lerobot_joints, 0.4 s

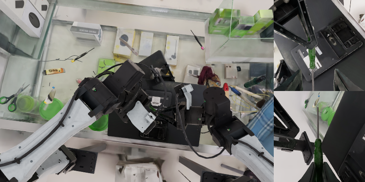R joints 34 83 43 1 -51 31, 215 -4 161, -5 92 -40, 46 -33 -82, 11. L joints -37 85 74 -58 27 85, 219 53 192, -2 -56 -83, -81 50 -31, 40. Camera 138 66 835, 20 3 -98, 16 -99 0
{"right_j1.pos": 34.4, "right_j2.pos": 82.9, "right_j3.pos": 42.6, "right_j4.pos": 0.6, "right_j5.pos": -51.4, "right_j6.pos": 30.8, "right_grip.pos": 11, "left_j1.pos": -36.6, "left_j2.pos": 85.2, "left_j3.pos": 74.2, "left_j4.pos": -58.4, "left_j5.pos": 27.3, "left_j6.pos": 84.8, "left_grip.pos": 41}

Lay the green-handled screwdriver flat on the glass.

{"right_j1.pos": 34.5, "right_j2.pos": 83.4, "right_j3.pos": 43.6, "right_j4.pos": 1.0, "right_j5.pos": -52.3, "right_j6.pos": 30.2, "right_grip.pos": 0, "left_j1.pos": -36.0, "left_j2.pos": 84.2, "left_j3.pos": 73.5, "left_j4.pos": -57.1, "left_j5.pos": 28.2, "left_j6.pos": 85.2, "left_grip.pos": 41}
